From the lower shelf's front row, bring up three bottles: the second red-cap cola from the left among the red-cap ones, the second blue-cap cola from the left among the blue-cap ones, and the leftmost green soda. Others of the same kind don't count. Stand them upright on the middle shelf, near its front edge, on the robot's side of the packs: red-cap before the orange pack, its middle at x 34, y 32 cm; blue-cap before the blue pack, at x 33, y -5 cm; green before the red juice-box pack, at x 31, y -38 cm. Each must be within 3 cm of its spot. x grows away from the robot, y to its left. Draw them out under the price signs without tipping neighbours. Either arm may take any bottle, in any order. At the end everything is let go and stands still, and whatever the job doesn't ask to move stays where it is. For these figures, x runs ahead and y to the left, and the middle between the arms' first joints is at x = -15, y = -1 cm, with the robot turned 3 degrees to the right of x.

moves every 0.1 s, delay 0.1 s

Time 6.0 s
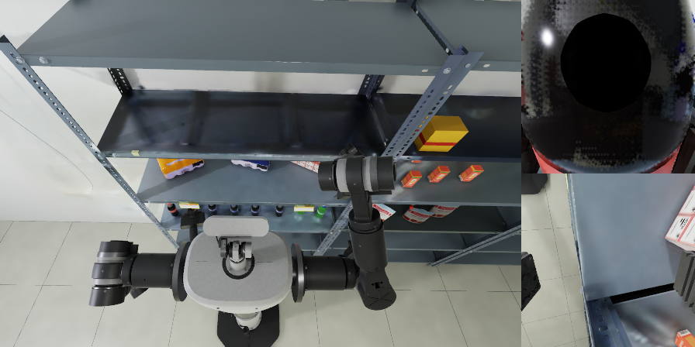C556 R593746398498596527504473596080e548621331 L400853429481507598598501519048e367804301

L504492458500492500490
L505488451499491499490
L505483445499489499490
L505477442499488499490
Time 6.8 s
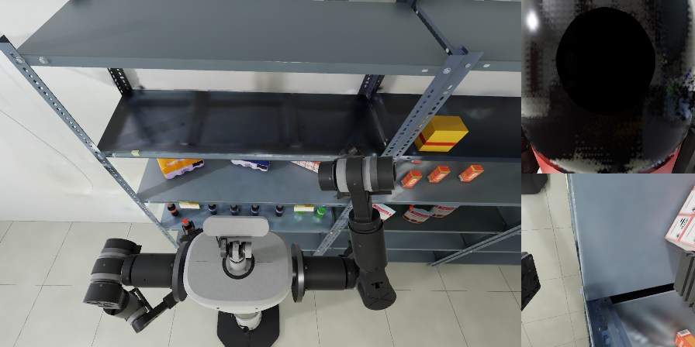C556 R593746398498596527504473596080e548621331 L402832388449506586586501551048e380802270

L505440479500488498490e525496486
L503435487500489498490e526498494
L503435493501491499490
L502435496501492499490
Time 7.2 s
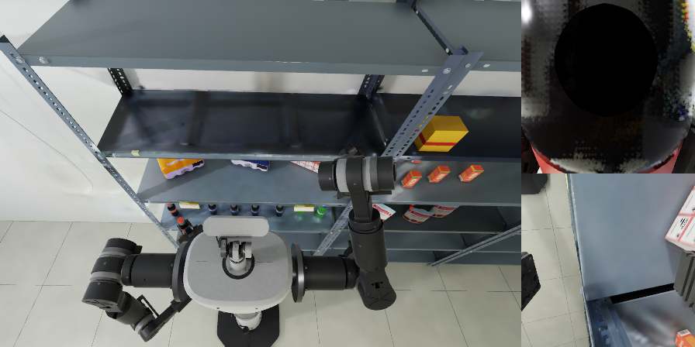C556 R593746398498596527504473596080e548621331 L403806380435507576576502565048e391801263

L501436499501493498490
L499435503501494498490
L499434507501495499490
L499438513e527504533
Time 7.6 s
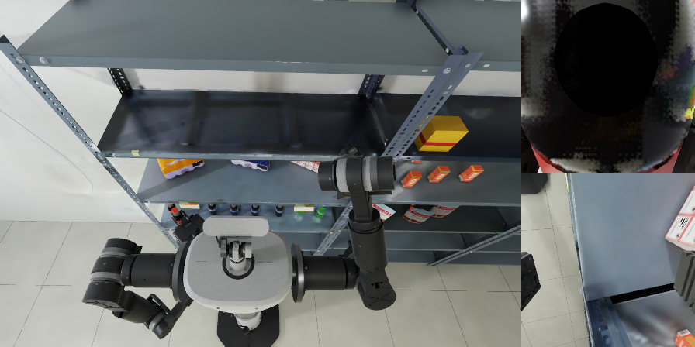C556 R593746398498596527504473596080e548621331 L402778380428507569569502572048e404800267

L498441518501500498490e522505542
L497453529502503499490
L496467535502505499490
L496482547501507499490
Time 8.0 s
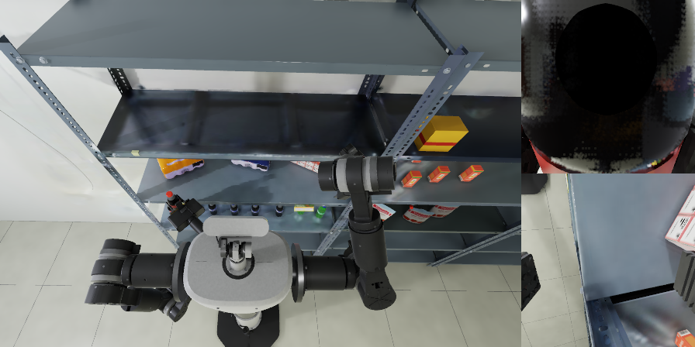C556 R593746398498596527504473596080e548621331 L401757390429507570571501571048e413802282

L495493558501508499490e487506553
L495502555501508500490e475507547
L495507547502507501490
L496513528501505501490
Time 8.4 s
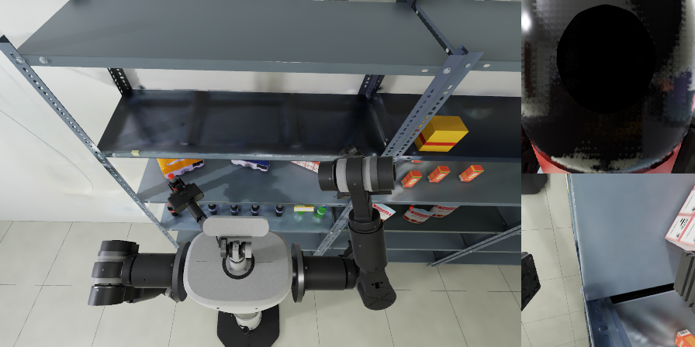C556 R593746398498596527504473596080e548621331 L401755412439508579579499561048e410804298

L497515513500504501490
L499513505
L499509500
L500504500
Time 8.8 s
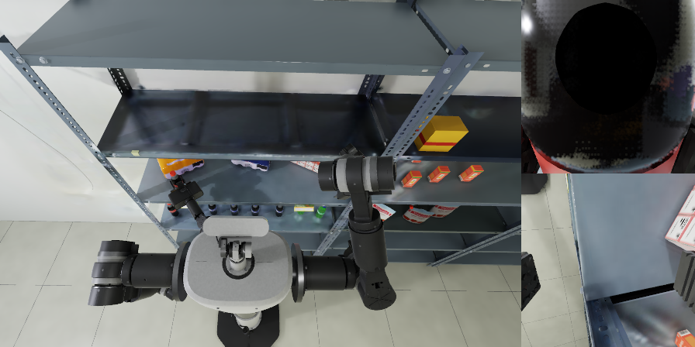C556 R593746398498596527504473596080e548621331 L400761418442507581582500558048e404805300

hold
hold
hold
L500500500500501500533
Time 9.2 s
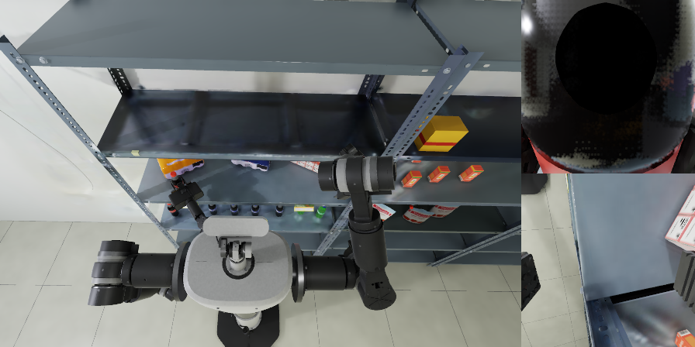C556 R593746398498596527504473596080e548621331 L400762418442508581582500558048e403805299

L500500500500501500533
L500500499500500500519
hold
hold
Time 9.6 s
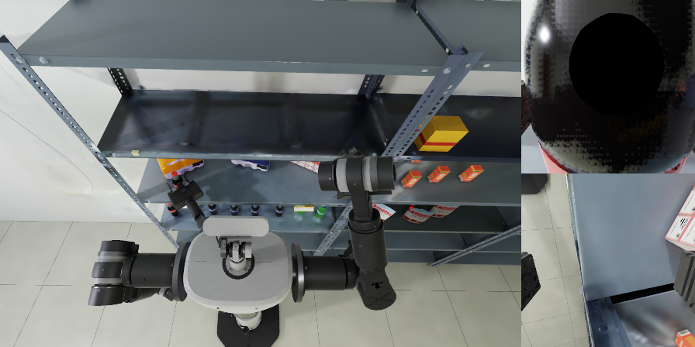C556 R593746398498596527504473596080e548621331 L400761418443507582582500557080e403805299

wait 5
L504500495500501500500
L508500490500502500500
L517500476500504500500
L523500464500505500500
L529508456501507500500
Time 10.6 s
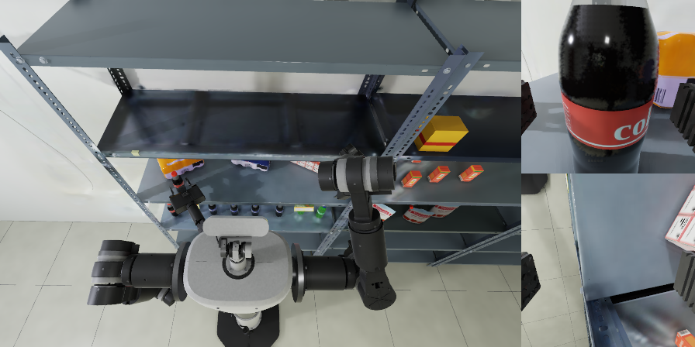C556 R593746398498596527504473596080e548621331 L405761411447506584584500554080e401805292

L534516452503510500500
L535529454504512501500
L534539459504513501500
L533548469502513502500
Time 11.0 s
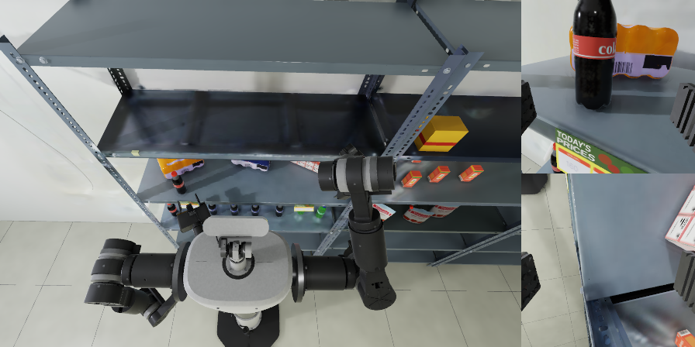C556 R593746398498596527504473596080e548621331 L419767392459501591591495541080e391804275

L532554479501512502500
L530558490500511502500
L528559499500511502500
L526559505500510503500
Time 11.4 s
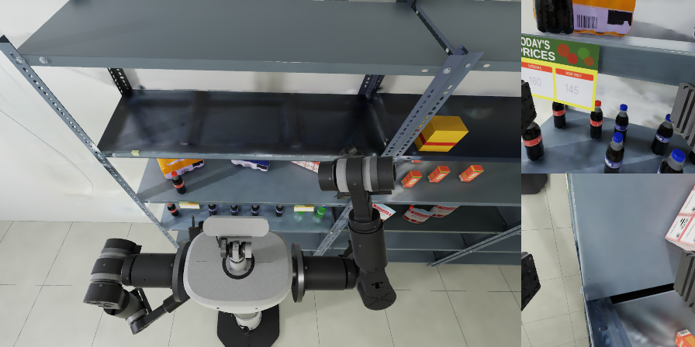C556 R593746398498596527504473596080e548621331 L433791384476499597597495524080e377803270

L525559509500509503500
L525557513500509502500e503504514
L524557516499510502500e507504513
L522558517498509502500
